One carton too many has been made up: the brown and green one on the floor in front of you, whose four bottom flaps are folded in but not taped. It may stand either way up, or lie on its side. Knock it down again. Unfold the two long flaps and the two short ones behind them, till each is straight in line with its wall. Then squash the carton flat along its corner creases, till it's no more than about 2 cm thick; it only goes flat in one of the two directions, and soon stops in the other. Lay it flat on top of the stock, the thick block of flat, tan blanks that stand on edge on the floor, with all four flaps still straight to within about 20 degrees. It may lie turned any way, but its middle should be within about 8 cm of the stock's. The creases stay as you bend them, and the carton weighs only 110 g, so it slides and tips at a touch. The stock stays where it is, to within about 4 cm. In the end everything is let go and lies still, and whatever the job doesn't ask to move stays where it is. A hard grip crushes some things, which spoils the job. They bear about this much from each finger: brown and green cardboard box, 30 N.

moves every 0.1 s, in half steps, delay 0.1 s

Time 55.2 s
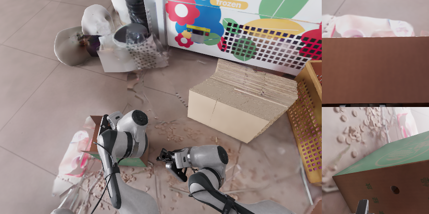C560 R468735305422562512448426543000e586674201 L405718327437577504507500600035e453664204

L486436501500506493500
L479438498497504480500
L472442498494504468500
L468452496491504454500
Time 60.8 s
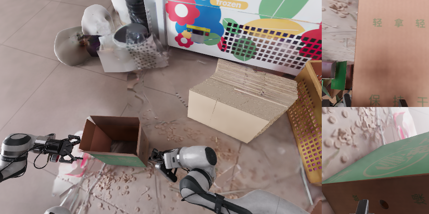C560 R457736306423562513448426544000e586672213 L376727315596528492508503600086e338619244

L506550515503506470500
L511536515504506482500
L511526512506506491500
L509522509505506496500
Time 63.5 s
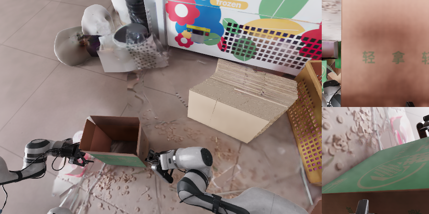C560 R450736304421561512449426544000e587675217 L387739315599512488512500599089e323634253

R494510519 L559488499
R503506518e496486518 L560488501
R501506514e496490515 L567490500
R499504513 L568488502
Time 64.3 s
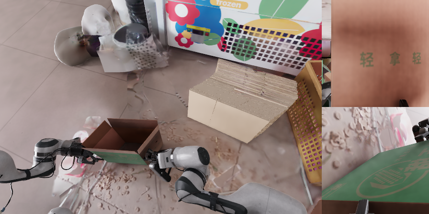C560 R450737306422562513449426544000e586674222 L398739317599512489511500599076e325633255

L516488478498498501479
L515488477498498501489
L514488475500498500479
L511488475500498500489
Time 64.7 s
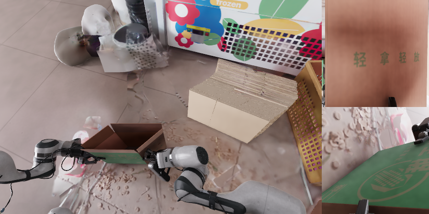C560 R449738306423562513448426544000e586674223 L398739315599512489511500599055e325633254

L508488477498498501481e522474489
L507488475498498501491e522474489
R522490479500496500500e509522449 L505488479498496501484
R541480458500492500500e512530405 L505486479498496501492
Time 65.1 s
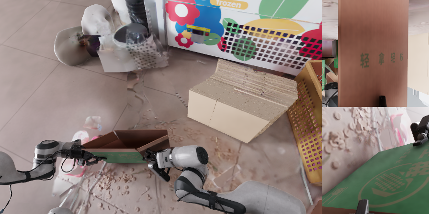C560 R449738306423562513448427544000e586674221 L399740313599512488512500599035e326632254

R559470435500486500500 L503486480498496501493
R548466440501486504500 L504484485
R550454436502486506500 L502484486499496498492
R550448433502484506500e492528367 L502484486499496498492
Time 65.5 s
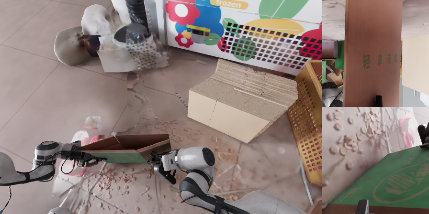C560 R458736301424564510445428543000e587676208 L399740311599512488512500599026e326631253

R555442430502480506500e483522361 L502484486499496498494
R564438431502480506500 L501484484499496498492
R568436433504480505500 L501482484499496498492
R564436438504482505500 L499482486499496498495
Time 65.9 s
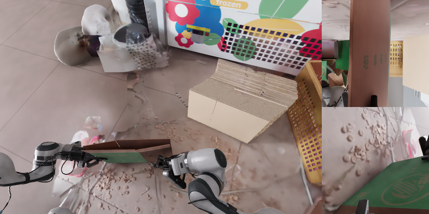C560 R468730293423564504443428540000e585678191 L399740310599512488512500599011e326631253

R545444450504484505500e470502411 L501482487
R536450454503486508500e473492428 L501482487499496498494
R530458456502486506500 L499482488499496498494
R528466457502486503500 L499482488499496498494
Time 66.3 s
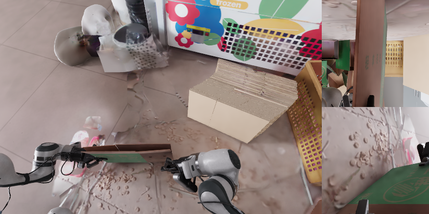C560 R475723289422562502443427537000e581679179 L399740310599512488512500599005e326631253

R526472461501486502500 L501482487
R523472464501488502500e478474464 L501482487
R518472467501488504500e479472468 L500482490
R500500500500500500500 L500500500500500500494
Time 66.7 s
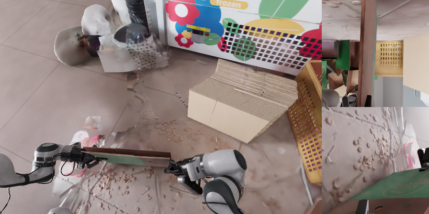C560 R479720286422562501442427535000e579677175 L399740309599512488512500599005e326630253

R500500500500500500500 L500500500500500500514
R496502498
R493500490
R495496489 L500500500500500500493
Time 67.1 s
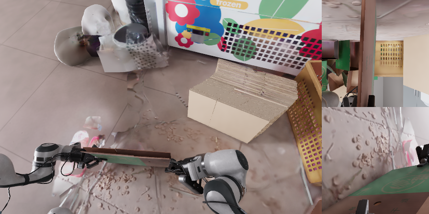C560 R479721288422563503442427536000e579675175 L399740309599512488512500599020e327630253

R495496489e502522499 L500498500500500500486
R493496488e502524499 L501498502500500500488
R493496488
R493496488
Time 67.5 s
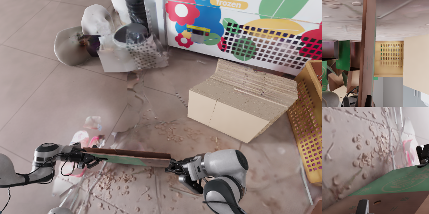C560 R479721288422563502442427536000e579675175 L399740309599512488512499599005e327630253

R496496491
R497496492
R498498497
hold
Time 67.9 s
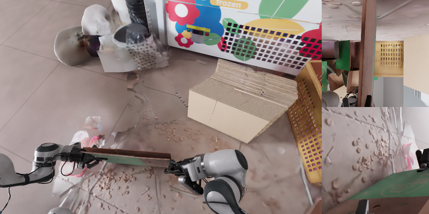C560 R479720286422562501442427535000e579676175 L399740309599512488512499599005e327630253

hold
hold
hold
hold
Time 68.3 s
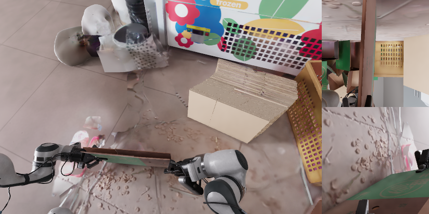C560 R478720286421562501442426535000e579678175 L399740309599512488512499599005e327630253

hold
R506496491500498500500 L500494497
R511492485500494500500 L499490496
R513488481500492500500e489480481 L501488494
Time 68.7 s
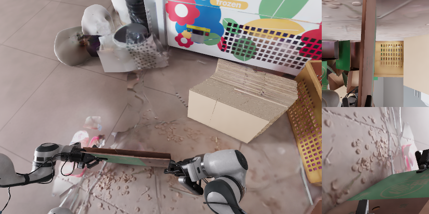C560 R478720285422562500442427535000e579678174 L399740309599512488512499599005e327630253

R516484481501492502500e485474479 L501486494499498498494
R516480481501492502500 L501484492499498498514
R519484481501492502500 L501482492
R519486481501492502500 L500480490
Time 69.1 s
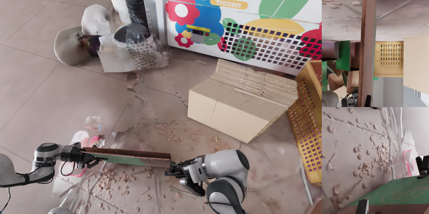C560 R480719283421562497441427534000e578678173 L399740309599512488512499599012e327630253

R517486483501492502500e485466483 L502480489499496498494
R513486488502494503500e488468487 L502480489499496498486
R510490493503494500500 L503480490499496498487
R508496494 L501482492
